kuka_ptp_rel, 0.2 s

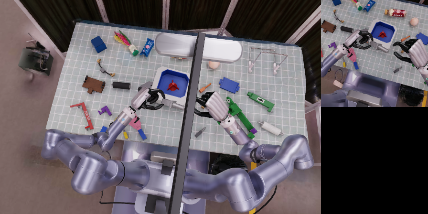R joints 35 -78 5 -96 -114 92 7, 296 -73 326, -16 93 -33, 39 37 84, 40, tips -31 91 118, -48 122 138, -41 79 80, -55 82 68, -71 77 58. L joints -18 -95 -14 -96 106 69 -25, 316 43 264, -10 -99 4, 89 -7 45, 21, tips 9 101 119, 30 116 147, 33 77 94, 46 80 80, 63 78 73. Camera 20 15 1177, 28 4 -96, 14 -99 0

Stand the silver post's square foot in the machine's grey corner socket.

R: GRIP(39.6)
L: PTP_REL {A1 0.41, A2 -0.33, A3 0.25, A4 -0.03, A5 0.31, A6 0.34, A7 0.36}
L: GRIP(0.0)
